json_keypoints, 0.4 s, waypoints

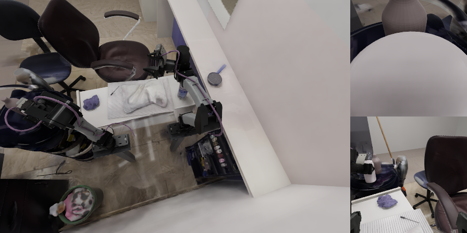R 280 -65 349, 40 91 -7, 92 -40 -1, 88. L 253 586 115, 52 72 -45, 81 -58 1, 71. Camera -249 3 899, 35 -21 -91, -26 -96 12
{"right": {"points": [232.4, -174.2, 357.6, 230.7, -42.8, 349.1, 329.9, -86.2, 348.2]}, "left": {"points": [190.0, 499.5, 168.4, 289.8, 559.9, 114.9, 215.8, 612.9, 114.1]}}

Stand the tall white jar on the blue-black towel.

{"right": {"points": [232.5, -174.2, 357.9, 230.2, -42.6, 349.5, 330.4, -86.4, 348.4]}, "left": {"points": [187.8, 500.5, 168.5, 284.4, 564.8, 116.3, 214.8, 613.2, 115.9]}}
